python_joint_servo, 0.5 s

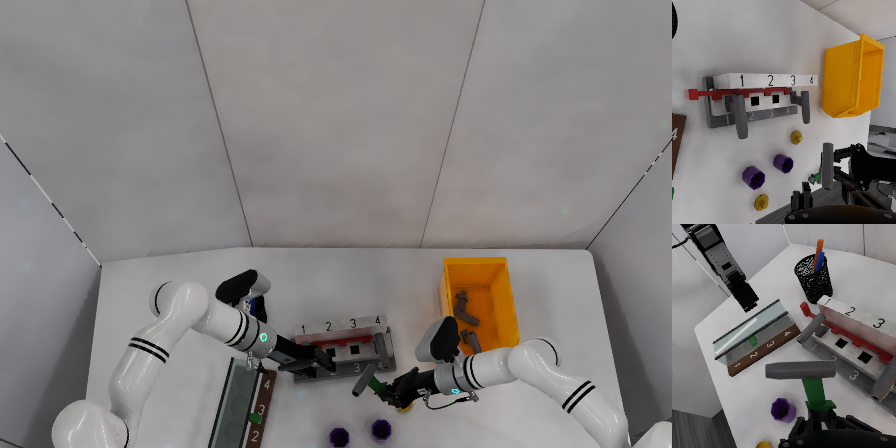R joints 40 84 -124 -75 -79 -58 152, 346 -50 151, 3 66 -75, 76 -51 -41, 14. L joints -59 -77 121 54 64 81 161, 371 76 243, -12 -63 -77, 4 -77 63, 33. Camera 56 58 1359, 48 -2 -88, -3 -100 0
right.servo_j([0.694, 1.471, -2.170, -1.315, -1.370, -1.010, 2.654])
right.gripper.move(0.014)
left.servo_j([-1.033, -1.351, 2.108, 0.945, 1.119, 1.421, 2.807])
left.gripper.move(0.033)

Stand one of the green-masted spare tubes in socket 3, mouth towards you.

right.servo_j([0.762, 1.576, -2.111, -1.141, -1.276, -1.075, 2.438])
right.gripper.move(0.000)
left.gripper.move(0.034)
